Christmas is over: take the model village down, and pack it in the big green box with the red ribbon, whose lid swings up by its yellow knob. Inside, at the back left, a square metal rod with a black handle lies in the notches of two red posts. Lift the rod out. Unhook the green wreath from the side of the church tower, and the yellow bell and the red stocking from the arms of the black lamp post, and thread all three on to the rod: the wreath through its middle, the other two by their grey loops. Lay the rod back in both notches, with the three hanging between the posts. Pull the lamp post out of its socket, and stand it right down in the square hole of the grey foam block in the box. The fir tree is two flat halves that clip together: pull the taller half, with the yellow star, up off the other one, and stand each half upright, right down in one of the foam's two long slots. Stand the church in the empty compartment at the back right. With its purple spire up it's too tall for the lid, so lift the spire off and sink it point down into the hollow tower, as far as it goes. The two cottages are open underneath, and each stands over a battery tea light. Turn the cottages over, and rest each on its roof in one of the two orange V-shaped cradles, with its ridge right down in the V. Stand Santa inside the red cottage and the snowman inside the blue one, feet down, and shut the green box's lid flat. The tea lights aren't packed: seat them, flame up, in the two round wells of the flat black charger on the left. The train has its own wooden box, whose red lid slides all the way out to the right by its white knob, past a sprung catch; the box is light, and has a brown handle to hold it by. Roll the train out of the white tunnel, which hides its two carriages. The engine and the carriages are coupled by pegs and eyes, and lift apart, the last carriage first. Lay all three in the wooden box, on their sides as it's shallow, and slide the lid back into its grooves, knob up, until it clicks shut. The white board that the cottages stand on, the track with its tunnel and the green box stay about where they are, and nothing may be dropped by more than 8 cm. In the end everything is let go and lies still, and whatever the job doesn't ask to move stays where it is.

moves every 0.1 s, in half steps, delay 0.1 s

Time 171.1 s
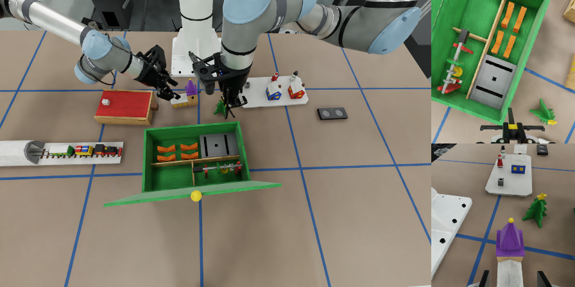C565 R471656378562577515524500403066 L516624339500600501456499590014

L478496455500522500490
L478498455498522500490
L480500456498522500490
L480502454500524502490
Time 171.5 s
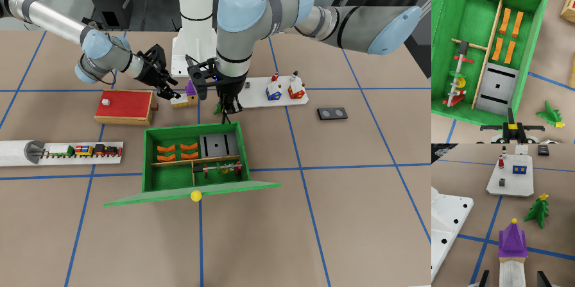C565 R471655379562577515524500403066 L514624334500600501465499594014

L480504454500524502490
L478506453500524502490
L479506458500522500490
L484514467500520500490
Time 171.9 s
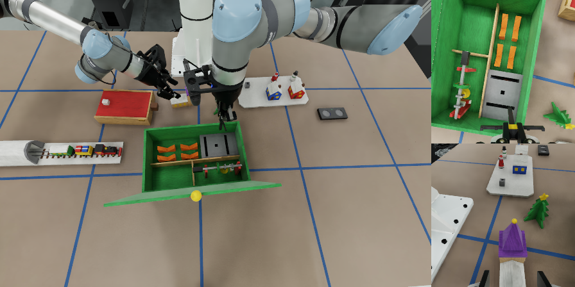C565 R471655379562577515524500403066 L511626329500600501474499597014

L489524474500516500490
L491532480500514500490
L493536484500512500490
L492538486500512500490
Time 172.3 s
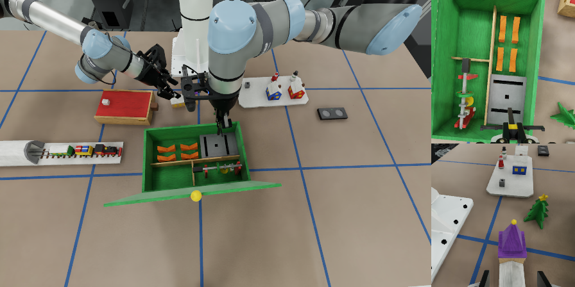C565 R471655379562577515524499403066 L510629326500600501481499598014

L492538490500512500490
L493536493500510502490
L493534493500510502490
L495530493500508502490
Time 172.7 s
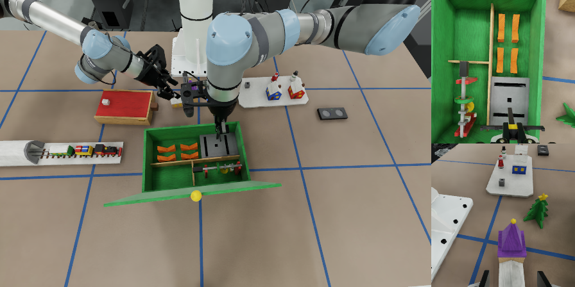C565 R471655379562577515524500403066 L509633324500600501485499599014

L498530498
L500526500
L502524502
L501522504
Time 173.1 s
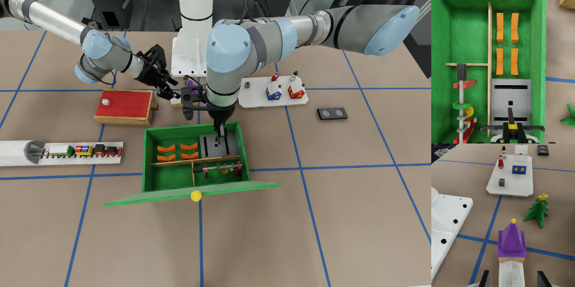C565 R471655379562577515524500403066 L509637324500600501487499599014

L501520504
L501518504
L501516504
L501514504
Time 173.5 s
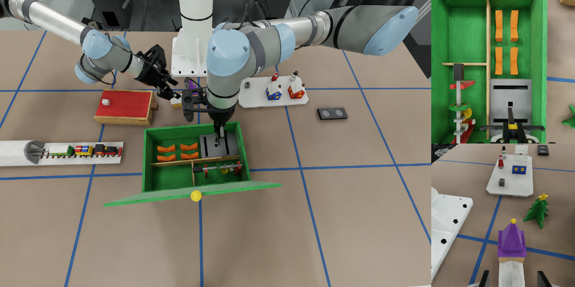C565 R471655379562577515524500403066 L509639324500600501488499599014

L501512504
L501512504
L502510502
L502510502
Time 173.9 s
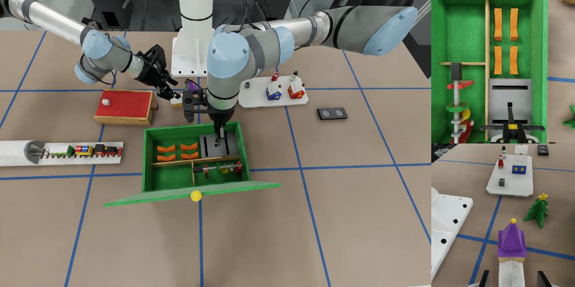C565 R471655379562577515524500403066 L509641325500600501488499599014

L502508502
L502508502
L500508502
L500508502
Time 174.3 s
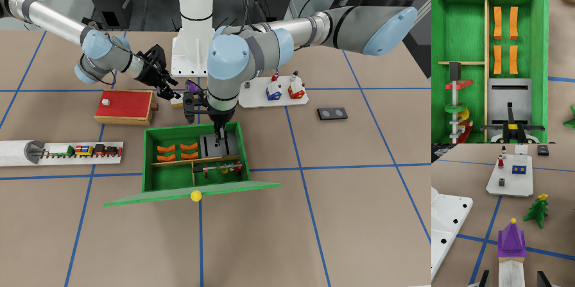C565 R471655379562577515524500403066 L510642325500600501488499599014

L500508502
L502508502
L502508502
L501508504
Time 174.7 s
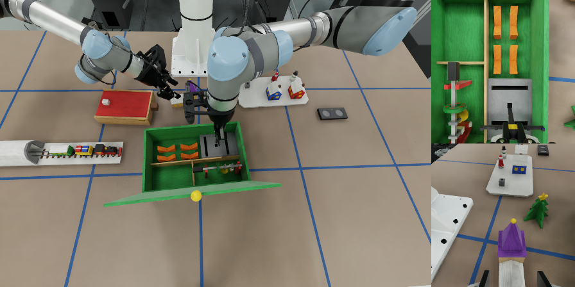C565 R471655379562577515524500403066 L510643325500600501488499599014

L502506502
L500504502
hold
hold
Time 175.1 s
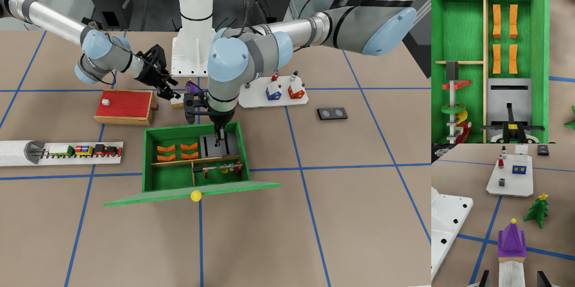C565 R471655379562577515524500403066 L510643326500600501488499599014

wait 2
L500506502
L500510502
L500514500
L500516500498502498490
L500516500
L500516500
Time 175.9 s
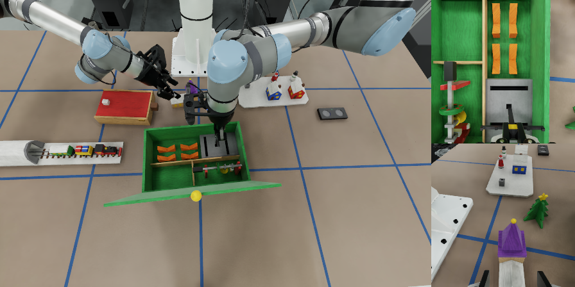C565 R471655379562577515524500403066 L510645326500600500488500599014

L500514500
L500510500
L500510500
L500510500
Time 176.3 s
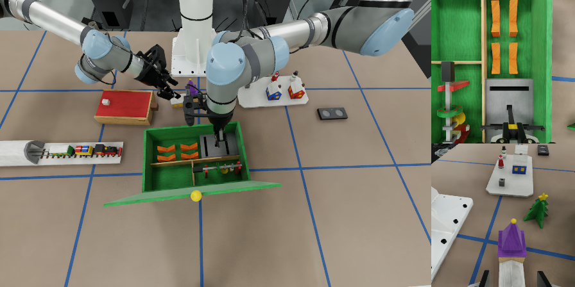C565 R471655379562577515524500403066 L510647326500600500488500599014

L500510500
L500508500
L500508500
L500508500
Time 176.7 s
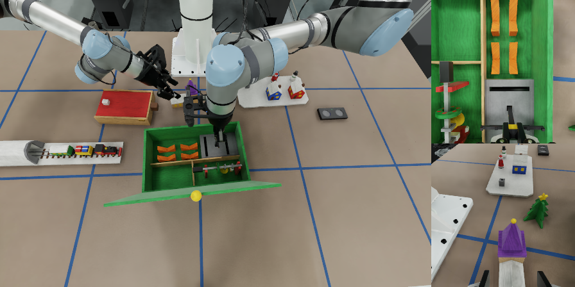C565 R471655379562577515524500403066 L509648326500600500489500599014

L500508500
L502508500
L502506500
L502506500
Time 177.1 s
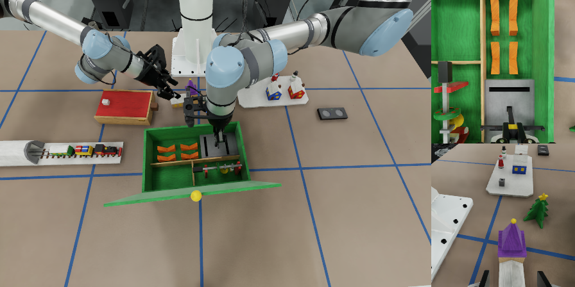C565 R471655379562577515524500403066 L510649326500600500489500599014

L500506500
L500506500
L500506500
L500506500
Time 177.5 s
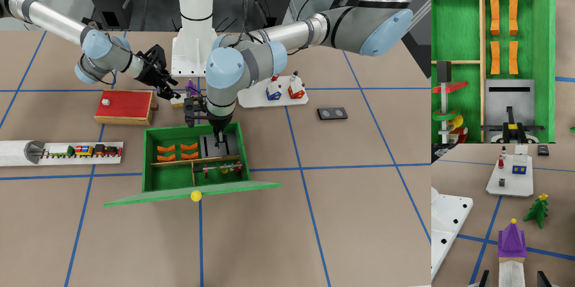C565 R471655379562577515524500403066 L510649326500600500489500599014

L500506500
L500504500
hold
hold
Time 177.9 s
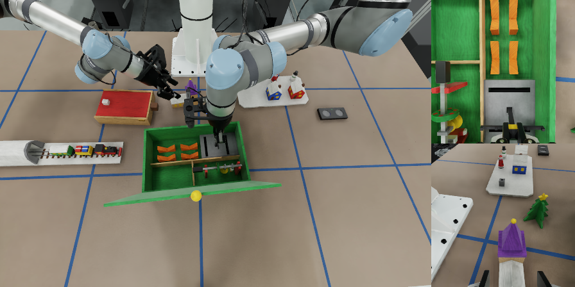C565 R471655379562577515524500403066 L509650326501600500489500599014

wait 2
L500504498
L500508498
L500510498
L500510500
L500510500
L500510500
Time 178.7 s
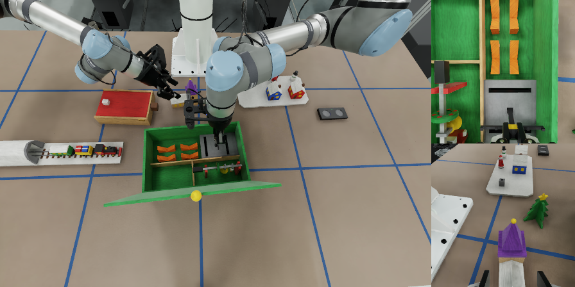C565 R471655379562577515524500403066 L510651326501600500488500599014

L500510500
L500508500
L500508500
L500508500
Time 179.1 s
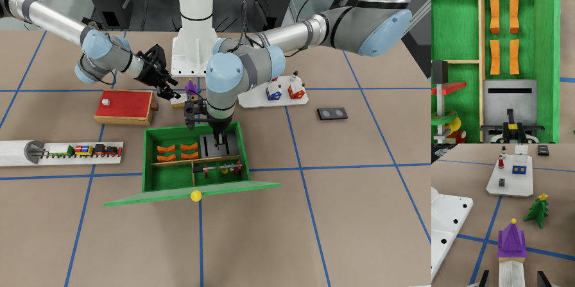C565 R471655379562577515524500403066 L510652326501600500488500599014

L500508500
L500508500
L500508500
L500508500
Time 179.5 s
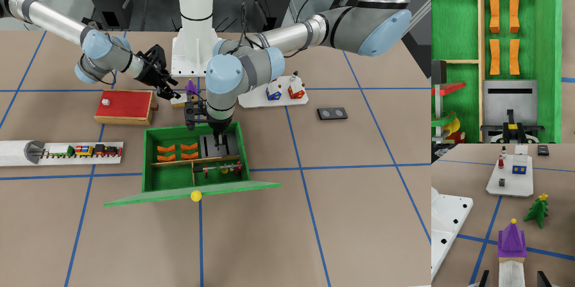C565 R471655379562577515524500403066 L510653326501600500488500599014

L500508500
L500508500
L500506500
L500504500
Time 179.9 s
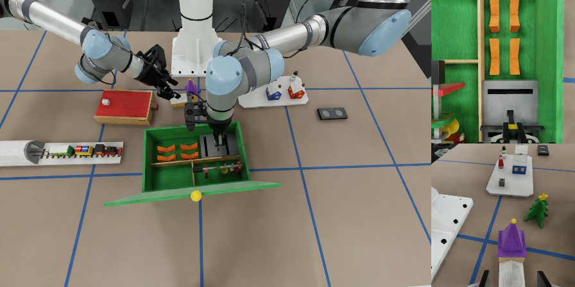C565 R471655379562577515524500403066 L510654326501600500488500599014

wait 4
R506508501500498500500
R513516505
R519524506
R523530506
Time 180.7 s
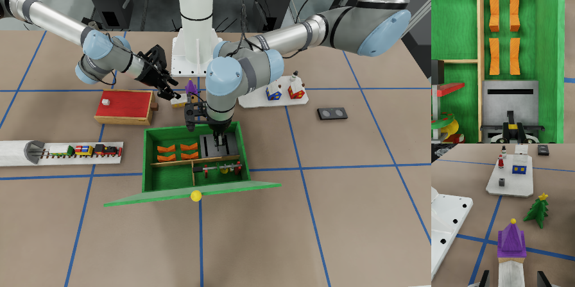C565 R472656379562577515524500403066 L510655326501600500488500599014

R521526506
R519526506
R519524506
R517522505
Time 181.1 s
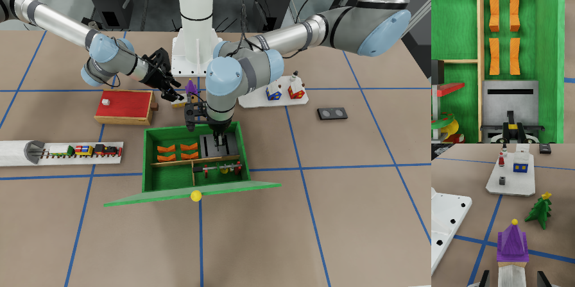C565 R474659379562577515525500403066 L510655326501600500488500599014

R517522505
R515520505
R515518505
R513516505
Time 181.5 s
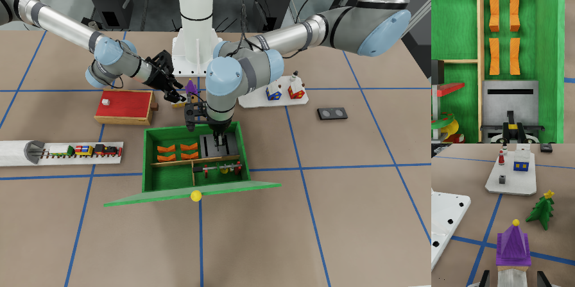C565 R476662380562577515525499403066 L510655326501600500488500599014

R511514504
R511514504
R509512504
R510512502
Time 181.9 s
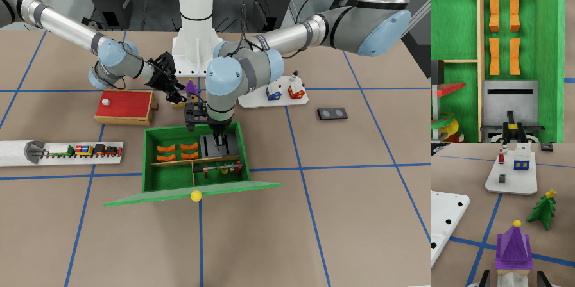C565 R477663380562577515525499403066 L510655326501600500488500599014

R508510501
R508510501
R508508503
R508508503
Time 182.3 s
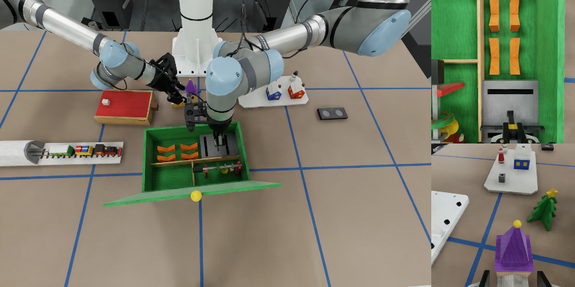C565 R478665380562577515525499403066 L510655326501600500488500599014

R508508503
R506508503
R506508503
R506508503
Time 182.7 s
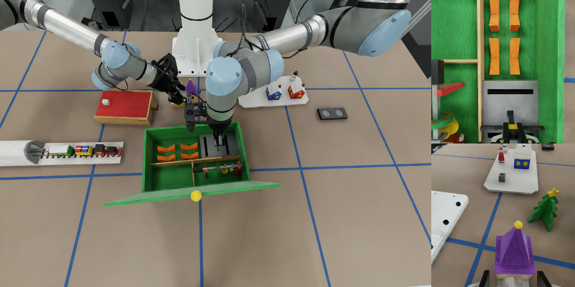C565 R479665381562577515525499403066 L510655326501600500488500599014

R506508501
R506508501
R506508501
R506508503
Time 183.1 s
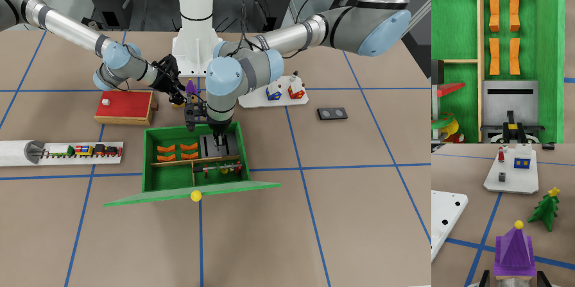C565 R479666381562577515525499403066 L510655326501600500488500599014

R506506503
R504504503
R504502503500498500460
R502502500500498500460
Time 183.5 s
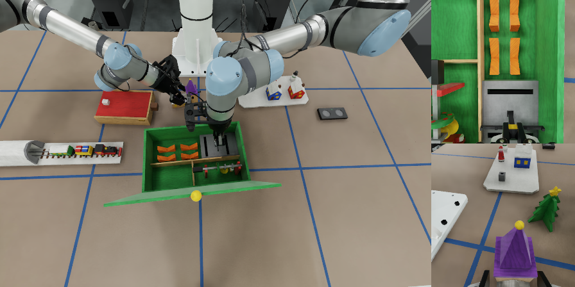C565 R480667381562577515525499403066 L510655326501600500488500599014

R502502500500498500460
hold
R500500500500500500460
R500500500500500500460
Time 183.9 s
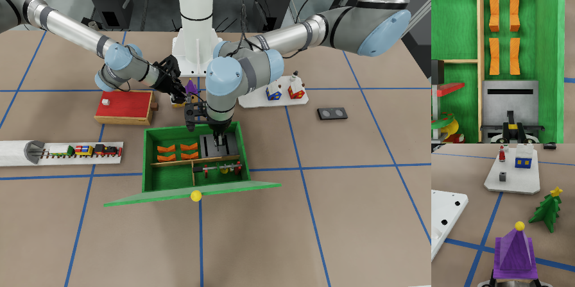C565 R480667381562577516525499403045 L510655326501600500488500599014

R498500500500500500460
R498500500500500500460
hold
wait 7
L500500500500500500516
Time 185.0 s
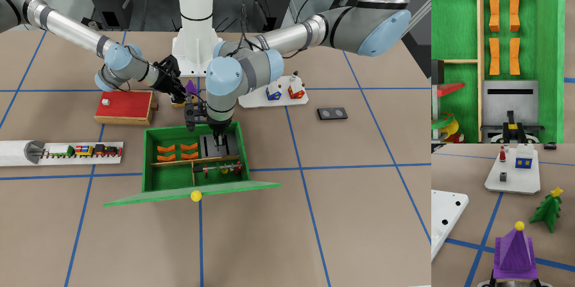C565 R480667381562577516526499403045 L510655326501600500488500599014

L500500500500500500516
L500500500500500500516
L500500500500500500516
L500500500500500500514
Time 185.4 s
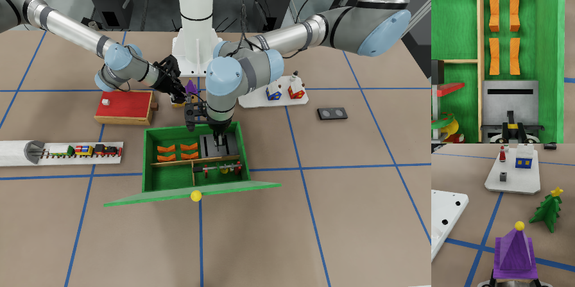C565 R480667381562577516526499403045 L510655326501600500488500599029

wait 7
R500478498 L500470500
R500454498 L500440500
R504424491500504500490 L500412512499500514536
R507398483500506498490 L500392522497500526536
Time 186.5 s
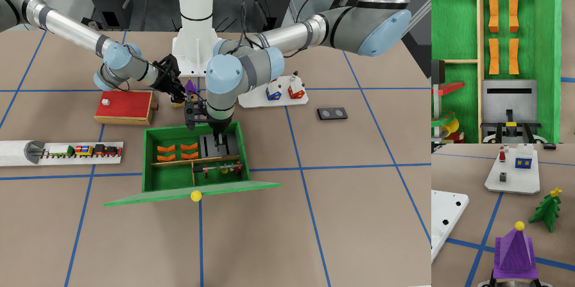C565 R480664381562577516525500403045 L510651326500600500489500599030

R508404481500508498490 L499410526497500530536
R506414481500508498490 L503434527497500530536
R505428483500508500490 L502454525497500526527
R505438483500508500490 L502470521498500522513
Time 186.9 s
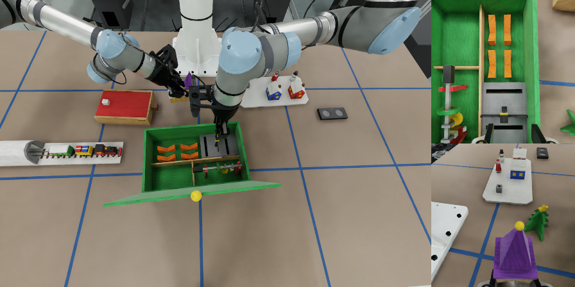C565 R480653379563577514522500403045 L509641329488599499489500599065

R505444483500508500490 L503478519498500520500
R507446483500508500490 L501482516498500520500
R507448483500506500490 L501484516498500520500
R506458487 L502486513499500516500
